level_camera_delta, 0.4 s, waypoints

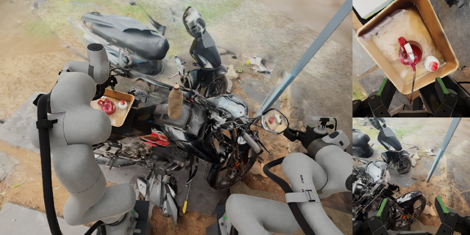R 544 751 444, 4 53 84, 100 -4 -3, 91. L -398 912 755, -14 99 3, 70 8 71, 91. Camera 1950, 1 84 54, 100 -2 0

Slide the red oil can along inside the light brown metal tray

L495497505500499502500
